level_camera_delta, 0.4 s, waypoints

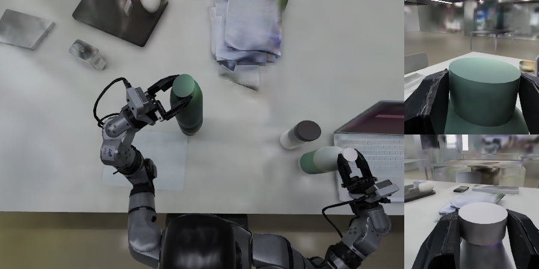R 369 588 70, -31 -12 94, 95 1 31, 35. L -49 475 205, 84 -19 50, 51 0 -86, 51. Camera 850, -1 98 21, 100 1 0

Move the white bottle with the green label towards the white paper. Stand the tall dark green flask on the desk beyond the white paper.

R375495507501452501465 L358499527499450500459
